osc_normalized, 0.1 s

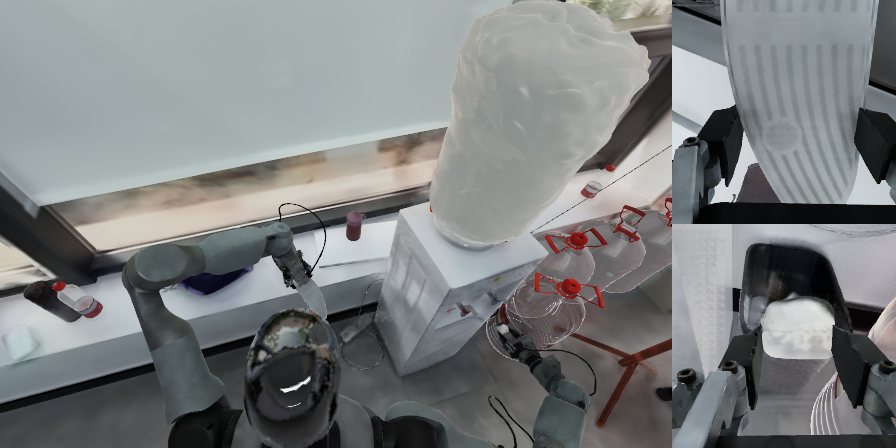R 410 -697 336, 86 24 -44, 35 -92 18, 39. L 499 85 485, 3 -19 -98, -58 79 -17, 61. Camera -65 -62 1529, 64 3 -77, 4 -100 0

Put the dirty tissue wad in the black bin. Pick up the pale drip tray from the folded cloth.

[0.069, -0.001, -0.061, -0.012, 0.062, -0.036, 1.00, -0.066, -0.063, -0.011, -0.006, -0.022, -0.086, 0.57]
